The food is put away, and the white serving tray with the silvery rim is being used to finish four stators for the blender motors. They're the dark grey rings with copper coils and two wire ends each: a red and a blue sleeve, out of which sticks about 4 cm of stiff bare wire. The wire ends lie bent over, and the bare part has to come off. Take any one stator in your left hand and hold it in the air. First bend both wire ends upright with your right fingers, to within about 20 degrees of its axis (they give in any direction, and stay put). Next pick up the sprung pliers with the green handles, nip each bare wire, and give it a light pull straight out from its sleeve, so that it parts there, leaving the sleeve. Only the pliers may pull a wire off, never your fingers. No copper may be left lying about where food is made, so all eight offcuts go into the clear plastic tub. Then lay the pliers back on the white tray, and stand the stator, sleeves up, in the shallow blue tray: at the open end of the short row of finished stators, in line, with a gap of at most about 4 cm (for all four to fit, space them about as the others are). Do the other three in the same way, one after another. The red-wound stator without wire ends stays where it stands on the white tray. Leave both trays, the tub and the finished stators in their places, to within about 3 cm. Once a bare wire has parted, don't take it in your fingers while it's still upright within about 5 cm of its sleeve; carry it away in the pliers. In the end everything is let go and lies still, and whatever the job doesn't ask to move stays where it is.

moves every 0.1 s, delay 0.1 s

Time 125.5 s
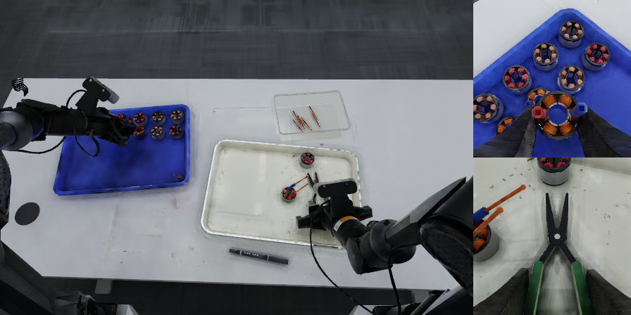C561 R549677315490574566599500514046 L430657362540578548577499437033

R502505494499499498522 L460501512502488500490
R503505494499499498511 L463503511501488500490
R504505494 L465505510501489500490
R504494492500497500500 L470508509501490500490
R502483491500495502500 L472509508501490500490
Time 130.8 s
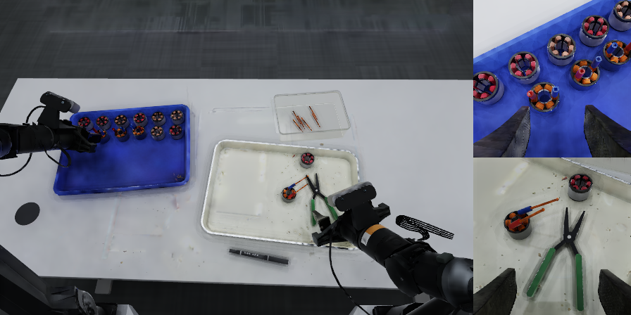C561 R550663307474570566593499538067 L406662359528578556589501454043

L536486476499509499500
L533492481499507499500
L538496485500508499518
L540498486500509499518
L543499487500509500509
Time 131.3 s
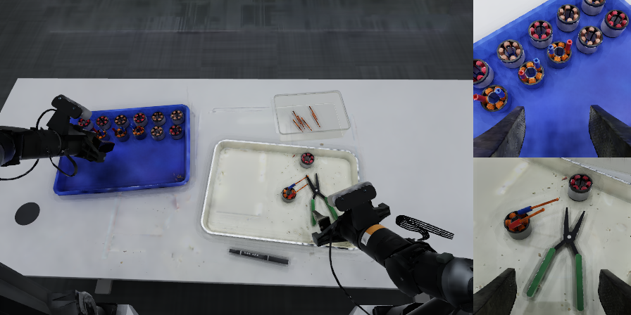C561 R550663307474570566593499538067 L419657350534579551584499445055

L532499491501506500500
L531499492501506500500
L533499491501507500500
L539500489501508501500
L531499491501506501500
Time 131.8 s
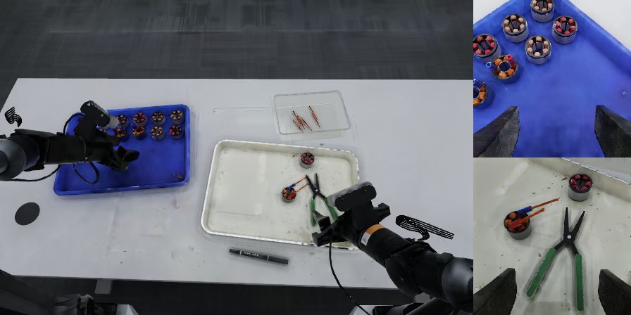C561 R550663307474570566593499538067 L435658346540579546577498436060

L531499492501506500500
L534499492502506500500
L540500490502507500500
L531500491501506500500
L531500492501506500500
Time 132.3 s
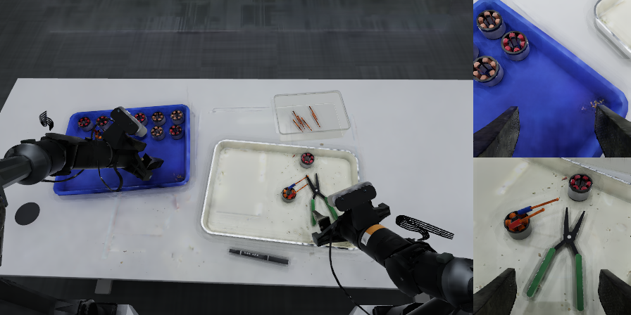C561 R550663307474570566593499538067 L448659342544579543570499429060

L534500491501506500500
L540500489501507500500
L531499491501506500500
L531499492501506500500
L534500491501506500500
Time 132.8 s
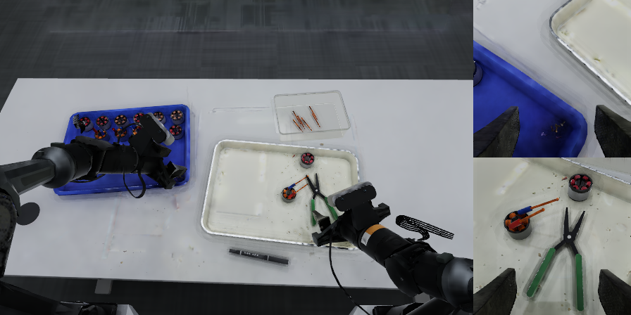C561 R550663307474570566593499538067 L464661337549579537562499422060

L540500489501507500500
L531500492500505500500
L531501492500505500500
L534502492500505500500
L540502491500507500500
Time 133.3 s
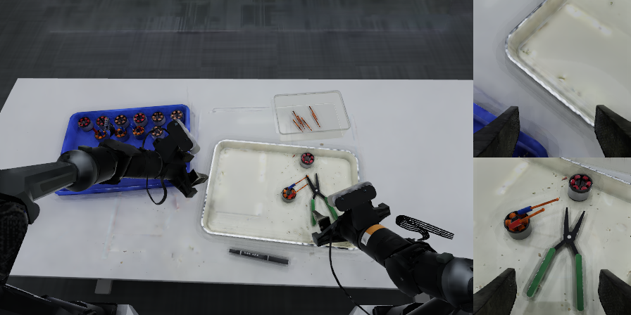C561 R550663307474570566593499538067 L476661333552579533554500416060

L531501495500504499500
L532500495500504499500
L535501495500505499500
L542501493500506499500
L532500495500505499500
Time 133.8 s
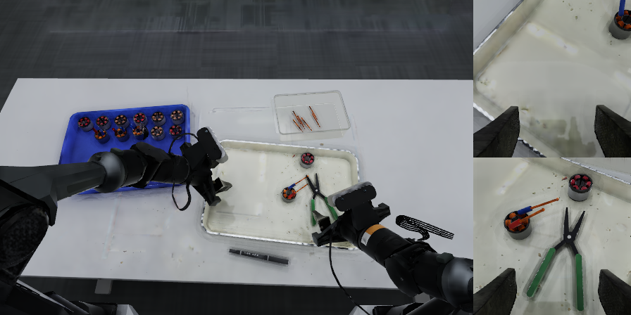C561 R550663307474570566593499538067 L490663328554579528545500411060

L533500494500505499500
L536501494500505499500
L542502492501507500500
L532501494501505500500
L531503494501505500500
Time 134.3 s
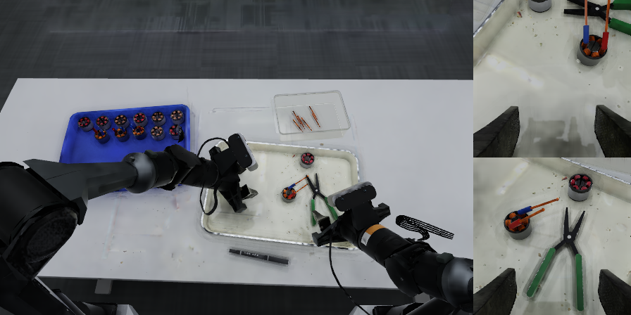C561 R550663307474570566593499538067 L507664324558579521536499407060

L530505495501505500500
L531505496501506500500
L527504496501505500500
L520502498501504500500
L516504500
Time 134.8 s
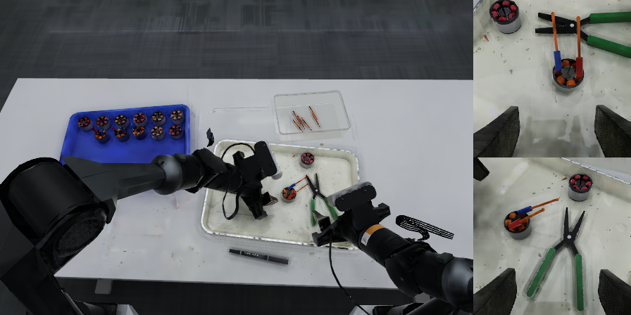C561 R550663307474570566593499538067 L519667320559579517528499404060

L513505502500502500500
L511505502
L510504502
L510503502501501499500
L510503502
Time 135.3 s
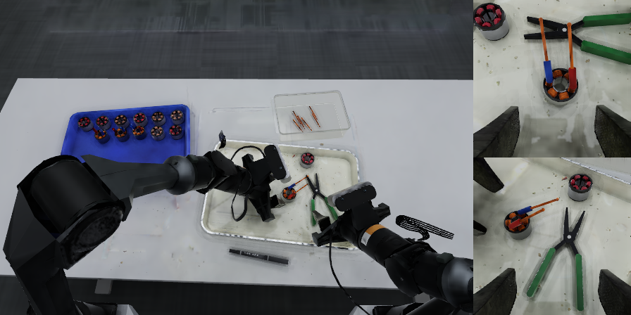C561 R550663307474570566593499538067 L523670320559579515526499403060

L510502503501501499500
L508501503
L506499503
L504498503
L503497503
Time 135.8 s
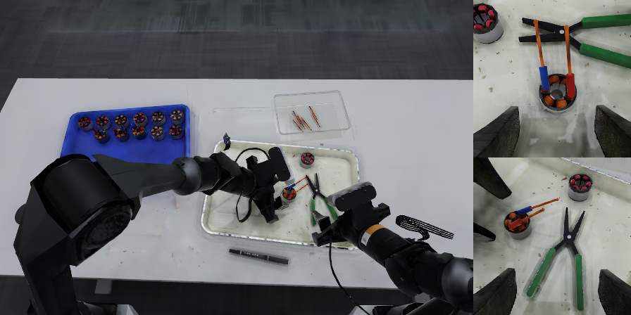C561 R550663307474570566593499538067 L525672320559579514525499403060

L503497503
L503497503
L503497502
L501499501
hold
hold
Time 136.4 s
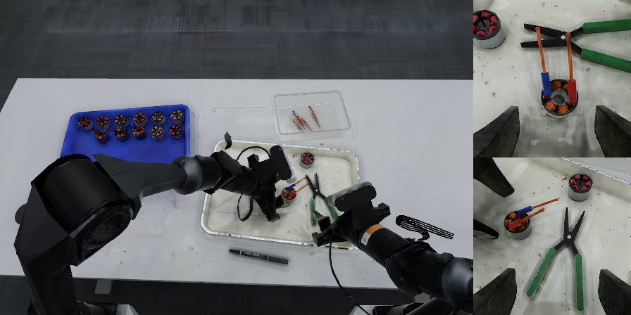C561 R550663307474570566593499538067 L526671320560579515525499403060

hold
L506507501
L513515501
L516518502
L516517502
L510510502
L505504501
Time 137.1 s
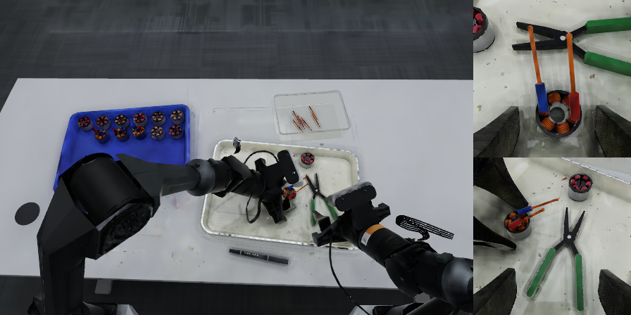C561 R550663307474570566593499538067 L530676321559579514525499403060

L502500501501500500460
L501499501501500500460
L501499500500500500460
L501499500500500499468
L501499500500500499468
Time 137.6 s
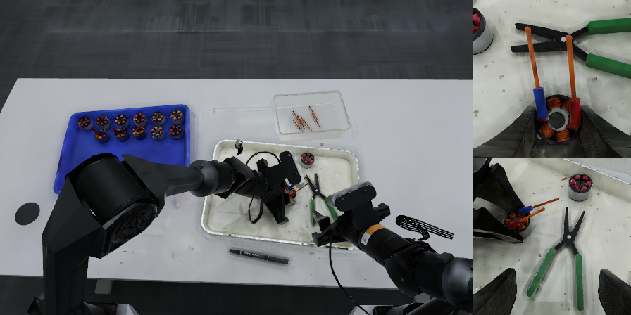C561 R550663307474570566593499538067 L531678321559579515525500403034

L500499500500501500468
R495494509502498501460 L497490505500500499490
R490488518504497502460 L494480511501500498490
R486483526506495503460 L489471520501503497490
R484482529507494503465 L485465527500507497490
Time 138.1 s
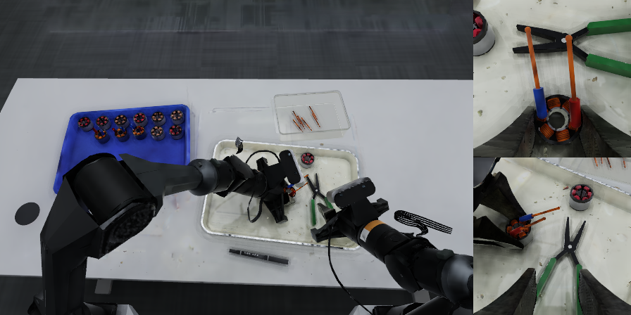C561 R548660310471568568592500539028 L530676322560579515524501403034

R483482529508493503478 L483463530500509497490
R487487521506494503500 L487473520500507498490
R487487522506494504500 L487475518499508499490
R486486524506494504500 L485473521499510500490
R483482528508492505500 L483469525498512501490
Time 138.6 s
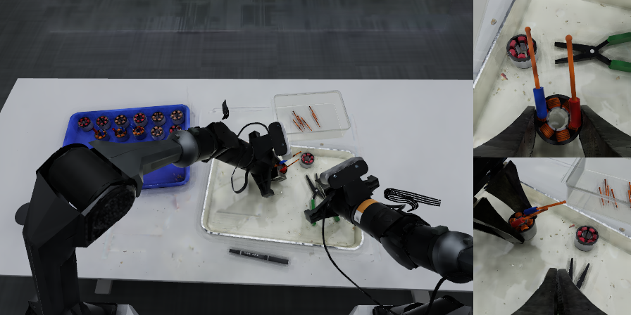C561 R544655319465562570589499546000 L525666332563577511515501401034

R486486521506494504500 L484479520498508502490
R486486522506493505500 L484485516498506502490
R486486522505493505500 L486488513498506502490
R485485524506493505500 L488487512497506502490
R486487520505493504500 L489487512498505502490
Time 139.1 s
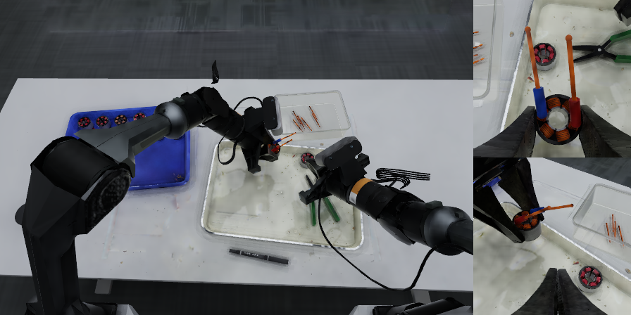C561 R539649329455553572584499554000 L521656341563578501501501400034

R488490517504494504500 L491492508498503501490
R491492514503496503500 L494497503
R492493511502497503500 L496499501
R493494510502497502500 L497500500
R494495509501497502500 L497499501
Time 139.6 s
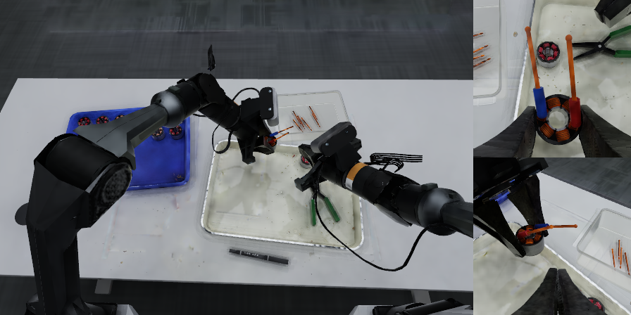C561 R535645335449548571581499559000 L519654343562579498497500400034

R494496509501497502500 L497499501
R494496509501498502500 L498499501
R494496507501498502500
R496497505
R497499503
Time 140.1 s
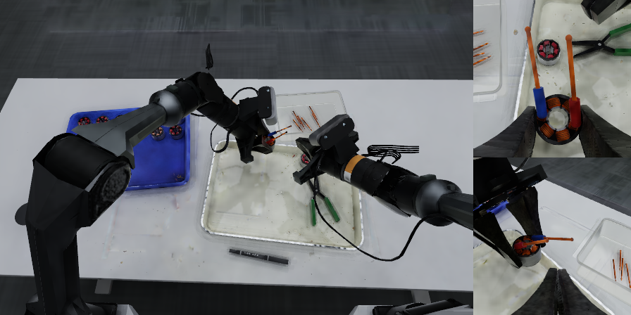C561 R534643338447546571579499561000 L518654343562579498497499400034

R497500502
R498500502
R498500502
R498500502
R499500502
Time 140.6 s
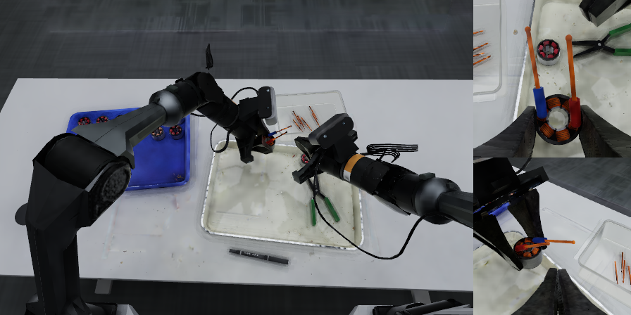C561 R533643338445546570579499562000 L518654343562579498497499400034

hold
hold
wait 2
R494506507
R489513515
R487515518
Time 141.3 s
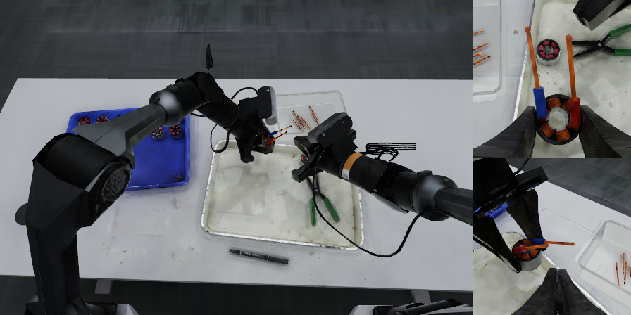C561 R532644340445546570579500562000 L518654343562579498497499400034

R487514517
R486501510
R485491504
R484484499
R484483497
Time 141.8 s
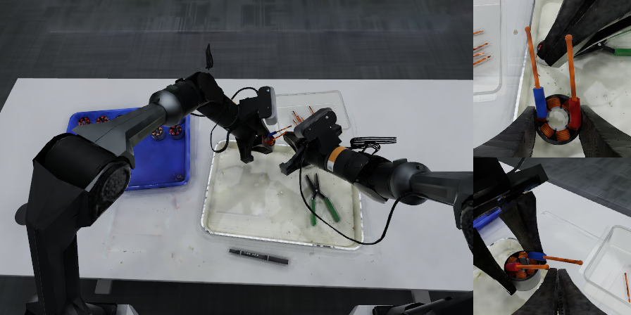C561 R527647345445545570578500562000 L518654343562579498497499400034

R482484497
R480486497
R481489497
R482491497
R489493497
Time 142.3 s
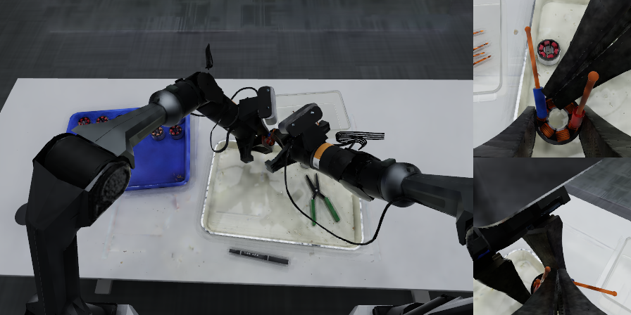C561 R520643344445546570579501562000 L518654343562579498497499400034

R494495498
R506498497
R514499496
R520506494
R523512493
